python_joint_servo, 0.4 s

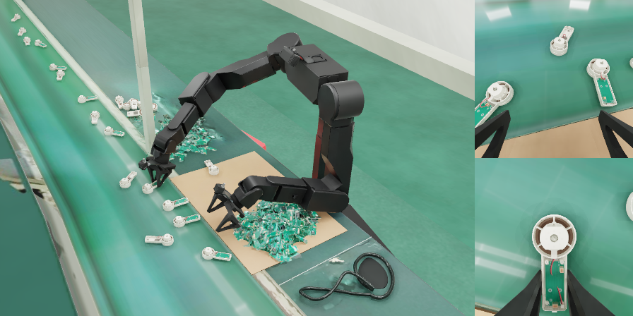R joints -61 22 83 -64 -70 -14 55, 577 -105 16, 31 16 -94, 49 -87 1, 26. L joints 2 -5 1 108 6 0 -57, 449 226 66, 80 -2 -60, -2 -100 1, 99. Camera 823 1487 1213, -28 -78 -56, -94 34 0
right.servo_j([-1.070, 0.377, 1.447, -1.119, -1.224, -0.249, 0.958])
right.gripper.move(0.026)
left.servo_j([0.044, -0.086, 0.012, 1.881, 0.102, -0.002, -0.994])
left.gripper.move(0.099)

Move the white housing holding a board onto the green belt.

right.servo_j([-1.055, 0.365, 1.441, -1.112, -1.230, -0.248, 0.956])
right.gripper.move(0.020)
